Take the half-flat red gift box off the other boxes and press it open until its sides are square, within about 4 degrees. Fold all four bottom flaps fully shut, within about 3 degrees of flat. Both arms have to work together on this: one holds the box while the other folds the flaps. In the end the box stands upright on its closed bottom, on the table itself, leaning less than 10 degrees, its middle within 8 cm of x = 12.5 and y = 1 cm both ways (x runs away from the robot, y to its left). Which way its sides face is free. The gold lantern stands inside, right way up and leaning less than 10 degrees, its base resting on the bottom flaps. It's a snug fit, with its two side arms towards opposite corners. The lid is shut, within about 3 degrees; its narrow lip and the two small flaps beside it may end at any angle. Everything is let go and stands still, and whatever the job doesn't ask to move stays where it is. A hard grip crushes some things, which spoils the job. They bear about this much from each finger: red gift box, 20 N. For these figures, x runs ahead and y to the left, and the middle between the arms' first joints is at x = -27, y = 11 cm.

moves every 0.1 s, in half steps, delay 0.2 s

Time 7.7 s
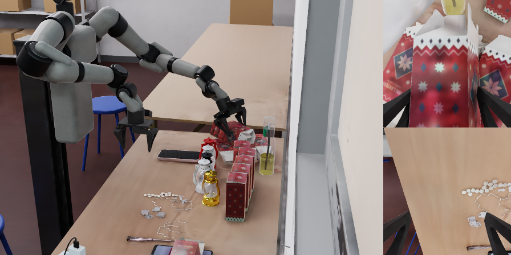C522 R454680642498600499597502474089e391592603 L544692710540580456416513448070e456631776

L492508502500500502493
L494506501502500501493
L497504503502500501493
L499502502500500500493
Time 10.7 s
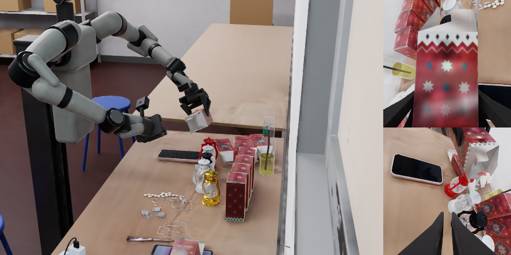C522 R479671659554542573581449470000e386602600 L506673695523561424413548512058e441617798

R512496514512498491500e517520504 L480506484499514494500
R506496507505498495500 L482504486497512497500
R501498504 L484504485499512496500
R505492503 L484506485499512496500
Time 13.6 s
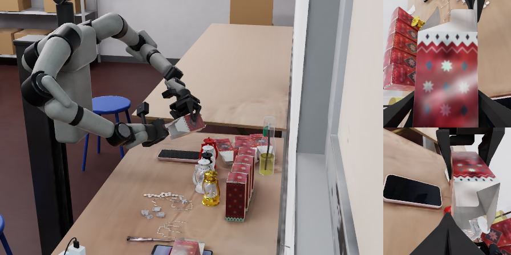C522 R481677676555530578577445468000e393614602 L496676689512557419423557529058e441622797

R544484501
R511480487
R469482467
R462494462
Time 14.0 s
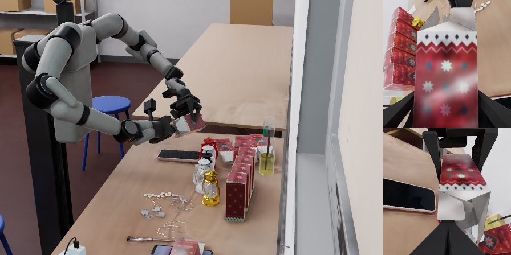C522 R486674676555531578577444468000e394614602 L497676689512557419423557529058e441622797

R468474489
R469446518
R494462533
R520506524
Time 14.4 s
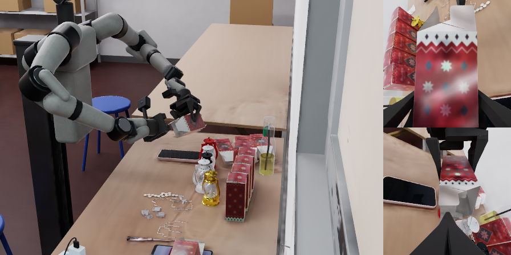C522 R479667674554530579577445469000e391610601 L496676689512557419423557529058e441622797

R532540519
R531548517
R524540506
R510526508
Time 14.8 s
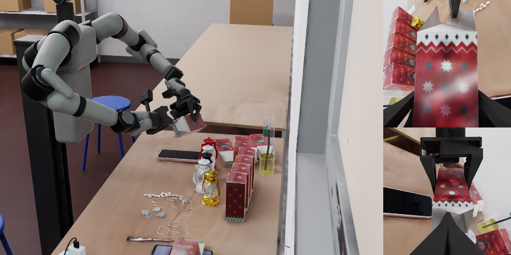C522 R486669677555530578576444468000e393611602 L496676689512557419423557529058e441622797

R491520480
R481520449
R477524440
R499544453
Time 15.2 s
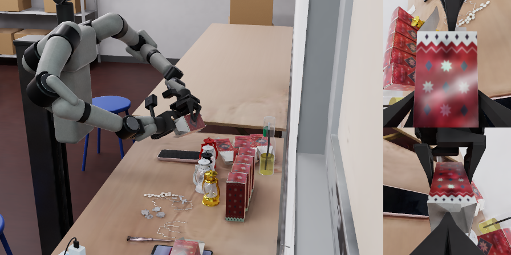C522 R486671674555529579576444468000e395615603 L496676689512557419423557529058e441622797

R516558471
R516554484
R509532518
R510514541
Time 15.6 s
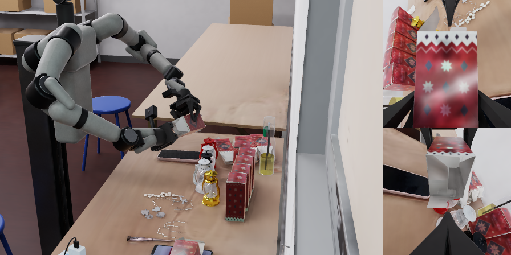C522 R489681664556532576576444467000e395617603 L496676689512557419423557529058e441622797

R504494542
R492480533
R487476530
R490478527
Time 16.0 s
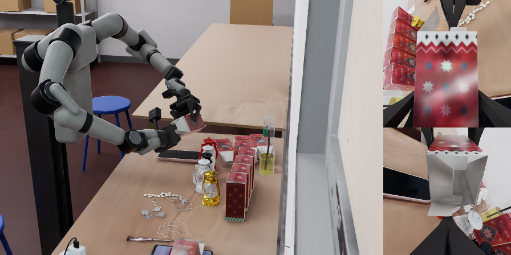C522 R490679672555530578577444468000e397620604 L496676689512557419423557529058e441622797

R495486520
R493494514
R486494479
R477484450
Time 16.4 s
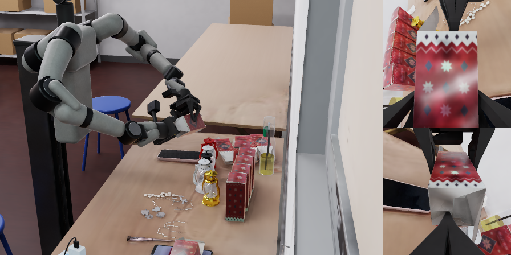C522 R489676676555531578576444468000e396617603 L496676689512557419423557529058e441622797

R477486442
R516470451
R556448461
R559456496
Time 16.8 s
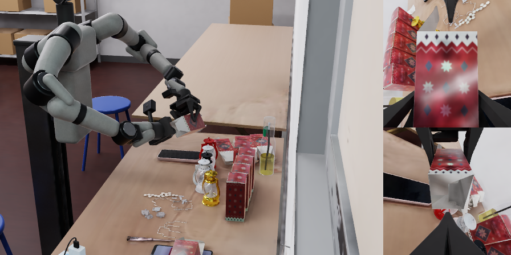C522 R487673667554532578578446468000e394613602 L496676689512557419423557529058e441622797

R534482537
R494516551
R474530537
R469540533
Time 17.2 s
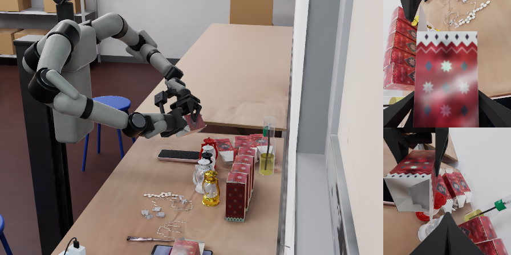C522 R496665669555530578576443468000e397612603 L497676689512557419423557529058e441622797

R472542536
R477532533
R484522529
R480512501
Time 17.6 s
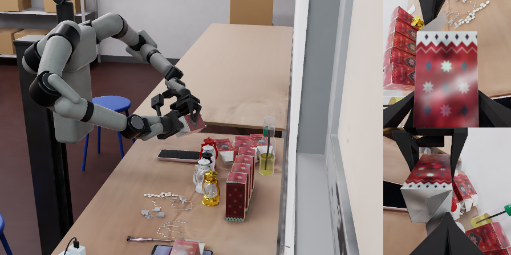C522 R493670674556531577576443468000e397614603 L496676689512557419423557529058e441622797

R473506484
R471504476
R475506475
R478504485
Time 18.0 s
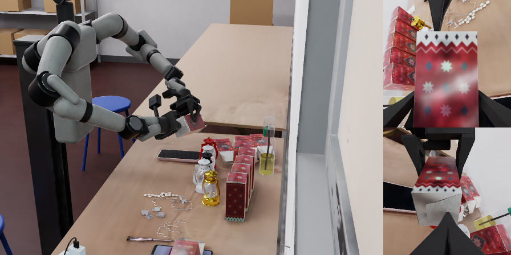C522 R490670672555531577576443468000e396614603 L496676689512557419423557529058e441622797

R481504488
R483504490
R485504491
R486504493
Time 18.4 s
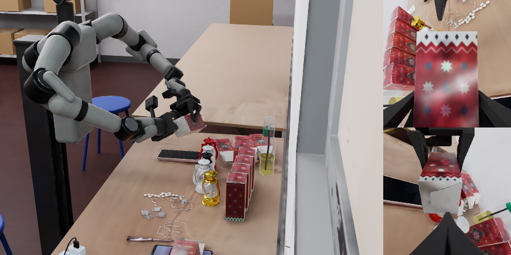C522 R488670669555531577576443469000e394612602 L496676689512557419423557529058e441622797

R486504493
R486504493
R486506495
R487506499
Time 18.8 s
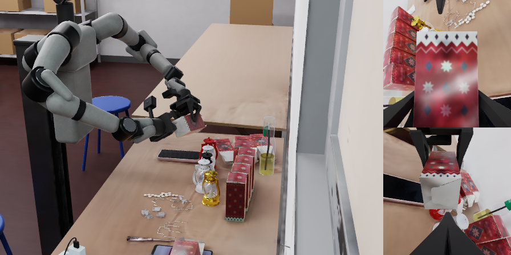C522 R487670667555531577576443468000e393611602 L496676689512557419423557529058e441622797

R490506502
R491506504
R491506504
R493506504
R496506499
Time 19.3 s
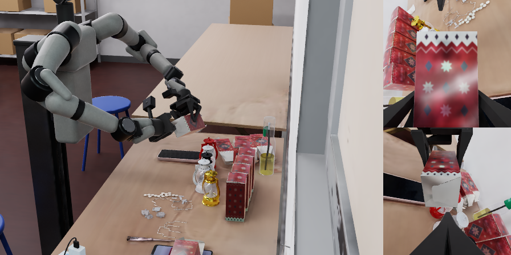C522 R486670667555531577576443468000e392610601 L496676689512557419423557529058e441622797

R496504499
R496504501
R498502500
R499502502
